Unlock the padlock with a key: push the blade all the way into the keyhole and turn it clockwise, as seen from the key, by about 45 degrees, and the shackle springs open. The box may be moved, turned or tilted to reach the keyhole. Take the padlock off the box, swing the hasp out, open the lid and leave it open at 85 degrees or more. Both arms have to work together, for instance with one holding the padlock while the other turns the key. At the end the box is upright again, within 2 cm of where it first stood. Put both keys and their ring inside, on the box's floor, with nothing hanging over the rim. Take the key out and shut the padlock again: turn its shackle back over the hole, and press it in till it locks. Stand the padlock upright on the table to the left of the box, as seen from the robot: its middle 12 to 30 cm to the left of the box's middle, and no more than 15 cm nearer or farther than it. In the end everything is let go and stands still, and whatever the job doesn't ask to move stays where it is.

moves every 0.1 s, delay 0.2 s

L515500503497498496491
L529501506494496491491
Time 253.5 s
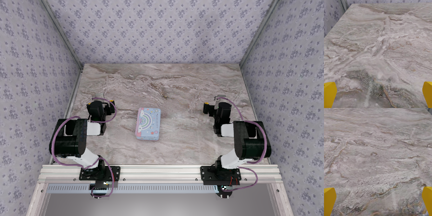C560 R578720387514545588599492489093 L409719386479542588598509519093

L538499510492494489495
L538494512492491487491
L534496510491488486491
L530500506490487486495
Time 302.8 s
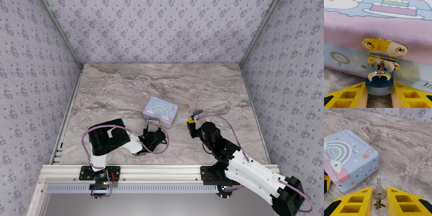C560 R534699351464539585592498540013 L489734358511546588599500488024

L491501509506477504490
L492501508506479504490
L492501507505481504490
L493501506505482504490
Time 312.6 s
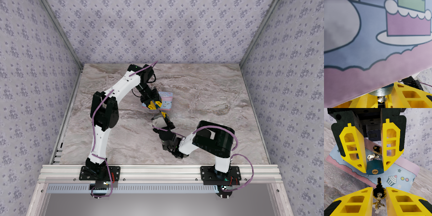C560 R496705363482507598590461519013 L492706371553579469585452522024

hold
hold
hold
hold
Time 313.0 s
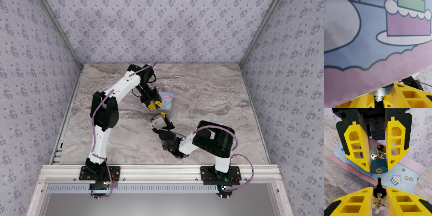C560 R495705363481508598590462521013 L492706371553579469585452522024

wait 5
R501499502
R501499504
R500499506
R499499507
R497499507
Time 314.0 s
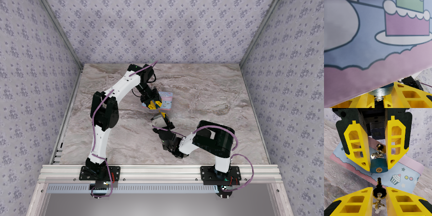C560 R495705363481508598590462521013 L492706371553579470585452522024

R496499507
R496500505
R496502503
R497502502
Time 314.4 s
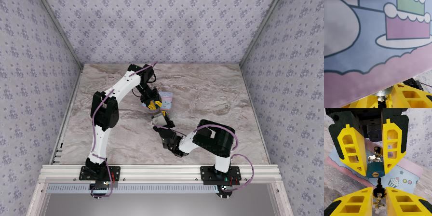C560 R495704365481508598591463520013 L492706371553579469585452522024

R497502502
R497503502
R497503502
R498503502
R499504501
R500505500
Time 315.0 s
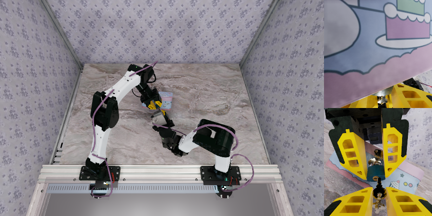C560 R495704366481507598591464521013 L492706371553579469585452522024

R500505500
R500503500
hold
hold
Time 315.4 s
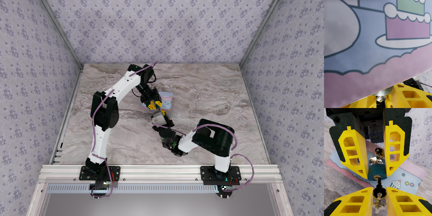C560 R495705366481508598590462521013 L492706371553579469585452522024

hold
R500501501
R499502503
R499502504
R499500504
R498498504
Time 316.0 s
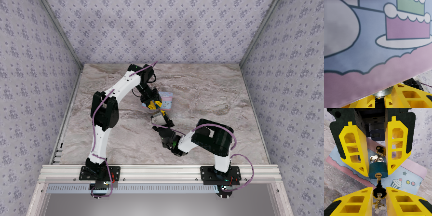C560 R495706366481509598590461521013 L492706371553579470585452522024

R499497505
R499497505
R499497503
R499497502 L499500498
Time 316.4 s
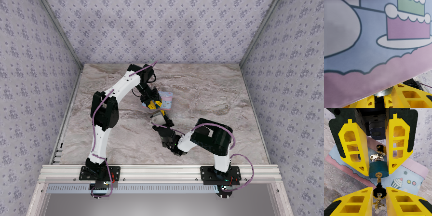C560 R494706367481509598590461521013 L492706372553580470585452522024

R499497502 L500500498
R499497502 L500500498
R499497502 L500500498
R500497502 L500499497
R500497502 L500500497
R500497501 L500499497
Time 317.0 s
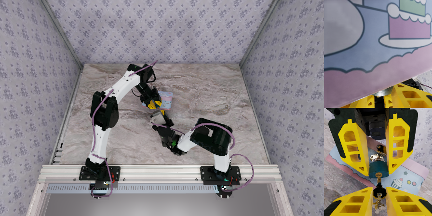C560 R494706367481508598590461521013 L492706372553580471585452522024

R500497501 L500500497
R500498501 L500500497
R500498501 L500500497
R500498501 L500500497
R500498501 L500500497
R500498501 L500500497
R500498501 L500500497
R500498501 L500500497
R500497501 L500500497
R499496500 L500500497
R499495500502500502490 L500500497
R499495500 L500500497
R498494500502499503490 L500499497
R498493500502499503490 L500500497
R498493500502499504490 L500500497
R497492500502499504490 L500499497
R497492501502499504490 L500500497
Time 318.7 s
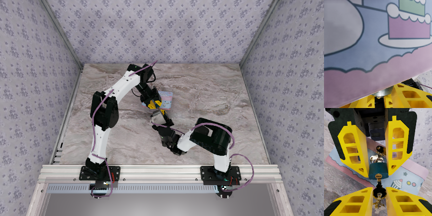C560 R494706367481508598590462521013 L491706372553580471585452522024

R497492502502499504490 L500499497
R497492502502499504490 L500499497
R497492502502499504490 L500499498
R497492502502499504490 L500499498
R497492502502499504490 L500499498
R497492502502499504490 L500499498
R497492502502499504490 L500499498
R497492502502499504490 L500499498
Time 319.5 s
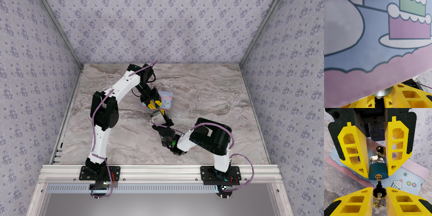C560 R494706368481507598590462521013 L491707372553580471585452522024

R497492502502499504490 L500499498
R497492502502499503490 L500499498
R497492502502499503490 L500499498
R497492502502499503490 L500499498
R497492502502499504490 L500499498
R497492502502499504490 L500499498
R499494500501500502490 L500499498
R500496498 L500499498
R501498496500500500490 L500499498
R502500494500501499490 L500499497
R502500492 L500499498
R503500490 L500499498
R503500491 L500499498
R503500492
R504500493
R504500493
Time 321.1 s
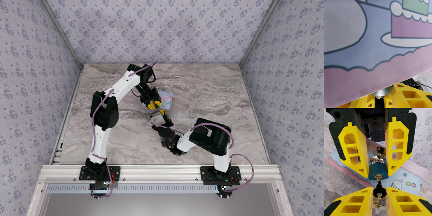C560 R494706367481507598590462521013 L491707372552580470585453523024

R504500493
R504500493
R504500494
R505500495 L501499502
R504500497 L501499503
R503500498 L501499504
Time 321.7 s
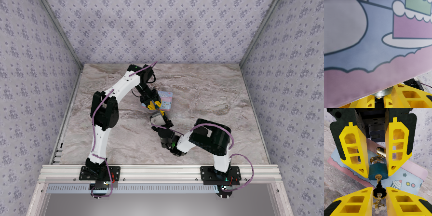C560 R494706366481507598590462521013 L491707370552579468585453523024

R502500499 L500499505
R502500500 L499499505
L499499505
L499500505
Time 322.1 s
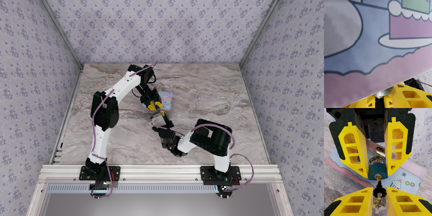C560 R495706365481507598590462520013 L492707370552579468585453523024

L499500505
L499500505
R498500500 L499500505
R497498501 L499500505
R497499502 L499500505
R497499504 L499500505
R496499503 L500500504
R496499503 L500500504
R496498503 L500500504
R496498503 L500500504
R496499503 L501500503
R496499503 L501500503
R496499502 L501500503
R496499502 L500500503
R498500501 L500500502
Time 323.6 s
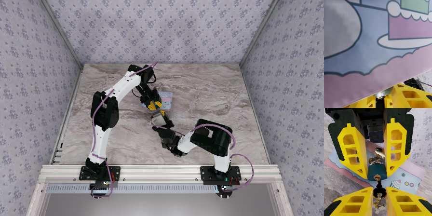C560 R494705366482507598590462520013 L492707370553579468585453523024

L500500502
hold
hold
hold
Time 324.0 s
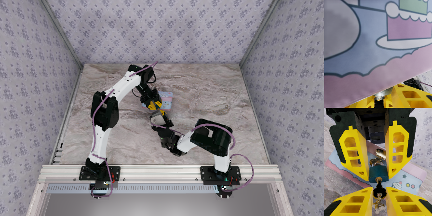C560 R494705366482507598590461520013 L492707370553579469585452523024

hold
R499501500
hold
R499502500499499500490
hold
R500503500499500499490
R501503500
R501503500
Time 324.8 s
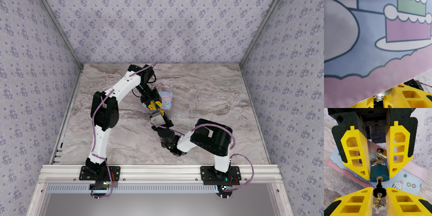C560 R494705366482508598590461520013 L492707371553579469585452522024

R501503500499501498490
R501503502
R501503503
R501502503
R501502502
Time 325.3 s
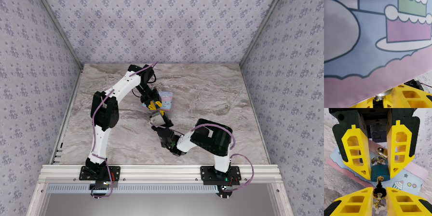C560 R494706366482509598589460520013 L492707371552580469585452522024

R501502501
R501502501
R501502501
R501502501
R501502501
R500502500
R500502499
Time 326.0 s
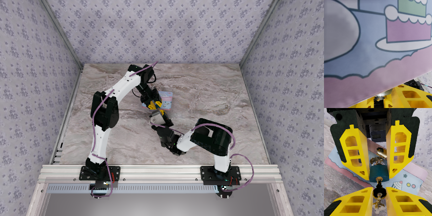C560 R494706367483509598589460520013 L492707371552580470585452522024

R500502499
R500502499
R500502499
R500502499
R501501496500499501490
R502500494501499502490
R503500492501499503490
R504500491
R505500489
R504499490
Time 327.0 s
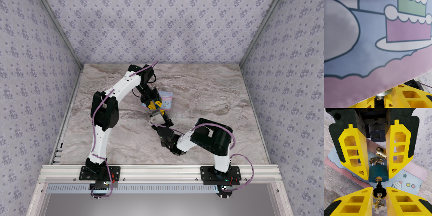C560 R494706367482509598589460520013 L492707371552580470585452522024

R504498493
R504496495501500503490
R505496495501500503490
R505496495501501503490
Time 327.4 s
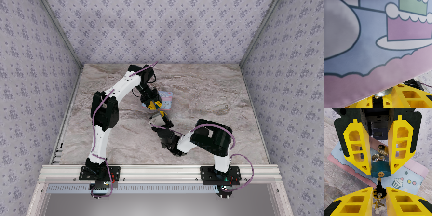C560 R494707365481509598589459521013 L492707371552579469585453522024

R504496495501501503490
R503495496501501504490
R502494498501500504490
R502496499
R501498500
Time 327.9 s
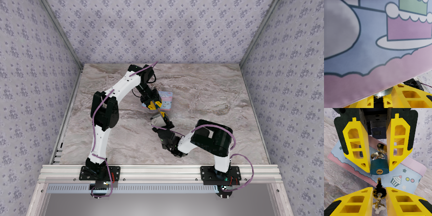C560 R495706364481508598590460520013 L492707371552579469585453522024

hold
hold
hold
hold
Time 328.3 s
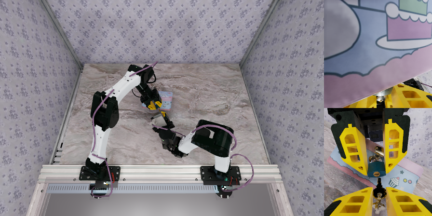C560 R495705364481507598590462520013 L492707371552579469585453522024

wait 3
R498501501
R497501502
R497501503
R496501504
R496501504
R496501504
R496501503
R496501503
R495501503
R496501503
R495501503
R496502502
R497504502
R499505501
R499506501
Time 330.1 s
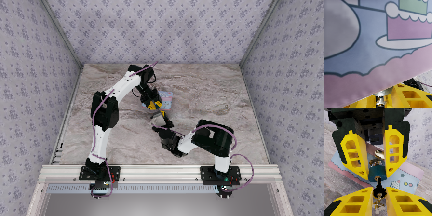C560 R494704365481506598591463520013 L492707371552579469585453522024

R500505501
R500504500
hold
hold
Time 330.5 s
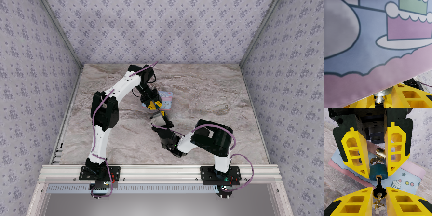C560 R494705365481507598590462520013 L492707371552579469585453522024

hold
hold
hold
R500499501
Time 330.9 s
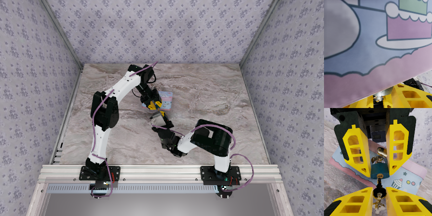C560 R494706365481508598590462521013 L492707371552579469585453522024

R501499502
R500499503
R500499504
R499499505
R499500505
R500501503
R500501502
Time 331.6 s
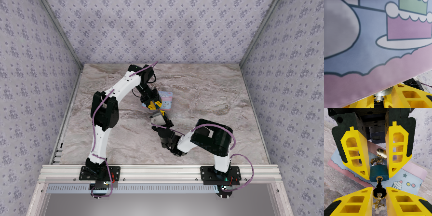C560 R494705366481508598590462521013 L492707371552579469585452522024

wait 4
R501501501500501499490
R502501501
R502501501
R502501501500502498490
R503502501
R503502503
R502502504
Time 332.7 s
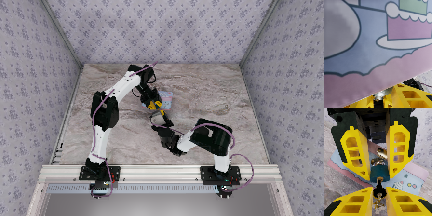C560 R494705366481508598590462521013 L492707371552579469585452522024

R502501504
R502501502
R502501501
R502501501
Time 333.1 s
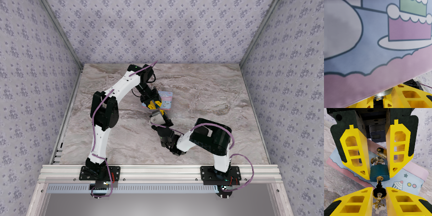C560 R494706367482508598590461520013 L492707372553579470585452522024

hold
R502501500
R502501500
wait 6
R500500503
R499500506
R499500508
R498501510
R498501511
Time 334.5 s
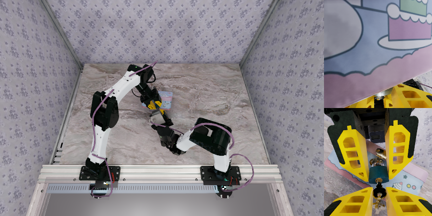C560 R494706368482508598590461519013 L492707371553579470585452523024

R498501509
R499501507
R499501507
R499501507
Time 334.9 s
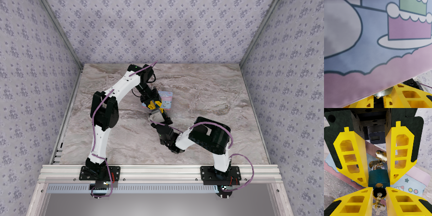C560 R493706370483508598590461519013 L492707371553579470585452522024

R499501506
R499501506
R499501506
R499500505 L500499498
R499500503 L500499497
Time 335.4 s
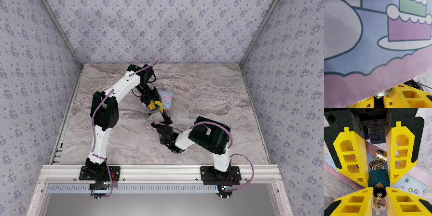C560 R493706371483508598590461519013 L491707372553580471585452522024

R500500502 L501499496
L501499495
L501498495
L501499495
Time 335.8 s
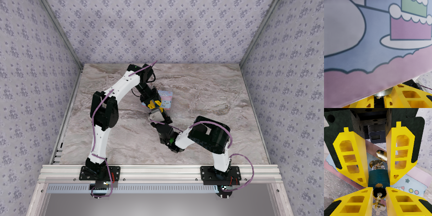C560 R493706371482508598590461520013 L491707373553580472585452522024

L501499495
L501499495
L501499495
R500500502498500508490 L501499495
R500500502496501516490 L501499495
R500500501494501523490 L501498495
R500500501493501527490 L501498495497501499490
R500500501493501528490 L502498495497501499490
R501499501492501529490 L502498495497501499490
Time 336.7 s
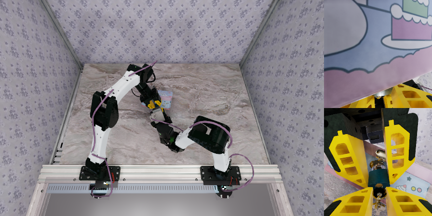C560 R493706371481509598595475520013 L491707373552581472585453522024

R501499501492501530490 L503498494497501499490
R502499500492501530490 L503497494497501498490
R502498500492501530490 L503497494496501498490
R503498500492501530490 L504497494496501498490
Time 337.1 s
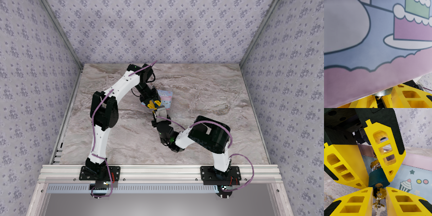C560 R492707372480510597598502520013 L490707373551581472586453522024

R503498500492501530490 L504497493496501498490
R504498499492501530490 L505496493496501497490
R504498499492501530490 L505496493496501497490
R504498499492501530490 L506496492496501497490
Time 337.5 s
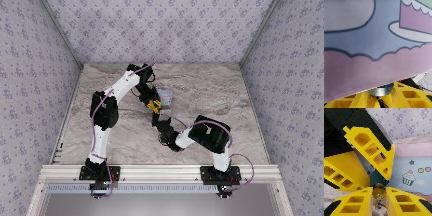C560 R492707372478511597594530518013 L490708373551582473586454522024

R505498498494501522490 L506496492496501497490
R506498497496501515490 L506496492496501497490
R506498495499500501490 L506496492496501497490
R507498494502500490490 L506496492496501497490
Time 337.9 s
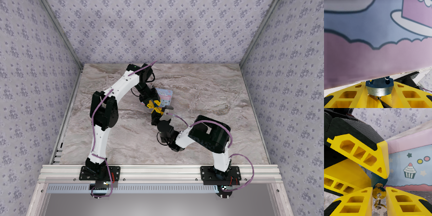C560 R492707372476512596585550515013 L490708374551582473586454522024

R507498494504500482490 L507496492496501497490
R508498494506500476490 L506496492496501497490
R508498494506500473490 L506496492496501497490
R508498494507500472490 L506496492496501497490
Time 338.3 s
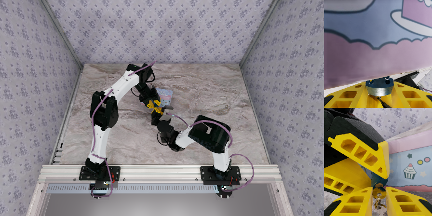C560 R492707372477511597590541517013 L490708374551582473586454522024

R508498494507501471490 L506496492496501497490
R507498494507501470490 L506496492496501497490
R507498494507501470490 L506496492496501497490
R507498495507501470490 L506496492496501497490
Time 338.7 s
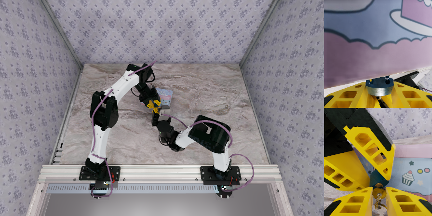C560 R492707372478511597597516521013 L490708374551582473586454522024

R506498495507501470490 L505497493496501498490
R506498495507501470490 L504497493497501498490
R506499495507501470490 L504497493497501498490
R505499495507501470490 L504498494497501499490
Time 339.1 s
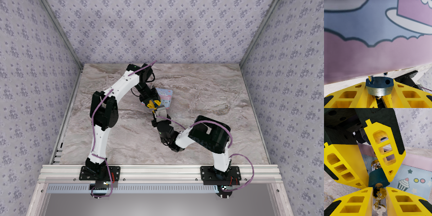C560 R492706372479510597597488522013 L490707373552581472585453522024

R505499493505502478490 L503498494497501499490
R505499491503502486490 L503498494497501499490
R506499487502502493490 L503499494
R507500484501502497490 L503499496
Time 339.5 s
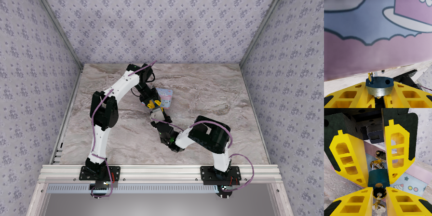C560 R492706371480509598592466521013 L490707373552580471585453523024

R509500479500501501490 L502499497
R510500474499501503490 L502500499
R511500472 L501501503
R510501474 L500502508
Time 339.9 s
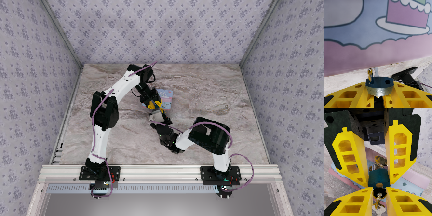C560 R493705368482507598592465520013 L491706370552579467585454524024

R509503476 L498503513505499500490
R509504477 L497505516507499500490
R509505477 L496505517507499501490
R510505476 L496506518508499501490
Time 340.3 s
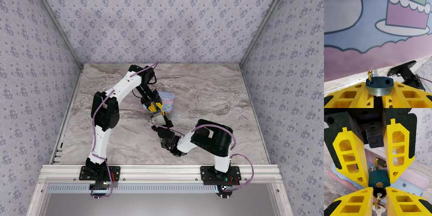C560 R494704365483507598593467519013 L493705367553577463585453525024

R509505477 L497506516507499501490
R509506477 L497507515507499501490
R508505480 L496507514506499501490
R505499484 L496508510505500502490
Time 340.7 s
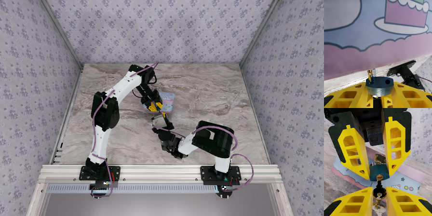C560 R496706362483508598592466519013 L493704368554577465584452524024

R502494486500499504490 L497508506503500502490
R501492486500498504490 L498507503502500502490
R500492486501498505490 L498506501
R500491486501498505490 L498505499
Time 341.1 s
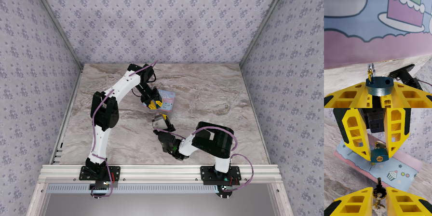C560 R497708361485510598591463518013 L493705371554578469584451522024

R500490489501499505490 L498504497
R501491495501500505490 L498504496
R501494499501500504490 L499503497
L499501498
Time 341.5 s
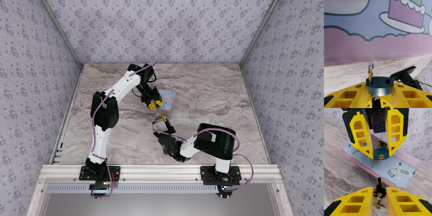C560 R497706358483509598592466519013 L492706371553579470585451522024

hold
hold
hold
hold
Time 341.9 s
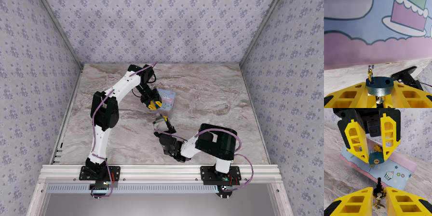C560 R497705358483508598592467519013 L492707371553579469585452522024

hold
hold
R499502500
R499502500
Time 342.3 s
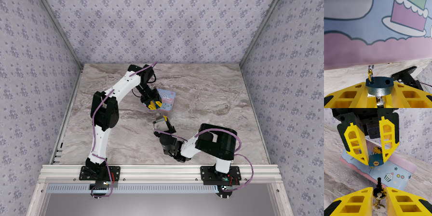C560 R497705358483508598593468519013 L492707371553579469585452522024

R512499492495498500490 L500505495504498500490
R524496485491495502490 L499510492509495499490
R531493480488493503490 L500509491514493498490
R533494483486492504490 L505498500521491496490
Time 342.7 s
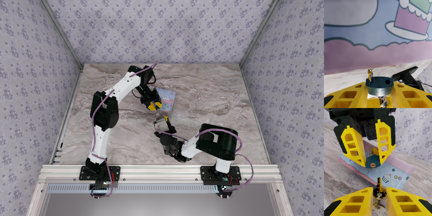C560 R501704356482510598593469520013 L490712368551579468586454524024

R535504486483491501490 L510496504523489494490
R537514489482490497490 L513498506522490494490
R540518492481490496490 L513498508522489493490
R540521492480489495490 L514498511523489493490
